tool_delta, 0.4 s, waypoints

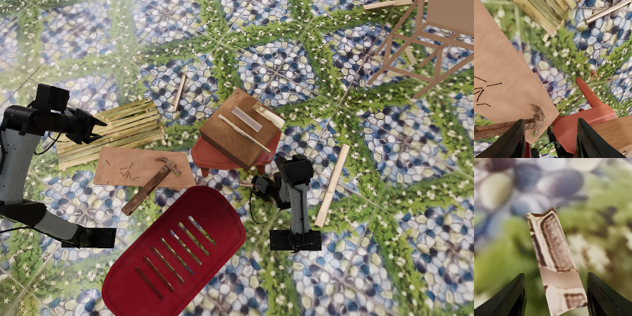R 91 1180 186, -68 66 31, 41 -1 91, 52. L -480 786 324, 29 93 24, 44 -35 83, 44. Camera 1199, 0 96 27, 100 0 0

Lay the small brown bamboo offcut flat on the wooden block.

R495492497502498502501 L500500500500500500501
